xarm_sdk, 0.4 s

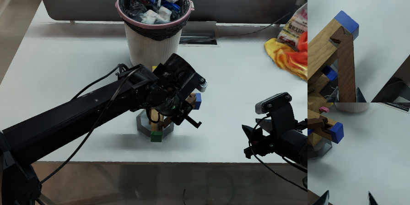R 307 -224 214, 72 39 -58, 48 -88 0, 39. L 364 -46 179, 39 -36 -85, -67 -74 0, 16. Camera -2 12 716, 58 2 -81, 6 -100 2
right.set_servo_cartesian([306.5, -223.6, 213.9, -179.6, -54.6, 28.2])
right.set_gripper_position(379)
left.set_servo_cartesian([363.6, -46.1, 178.5, 179.9, -31.9, -42.0])
left.set_gripper_position(150)

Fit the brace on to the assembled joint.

right.set_servo_cartesian([306.5, -223.5, 214.0, -179.6, -54.6, 28.2])
right.set_gripper_position(386)
left.set_servo_cartesian([364.6, -45.5, 173.9, 180.1, -31.3, -42.3])
left.set_gripper_position(0)
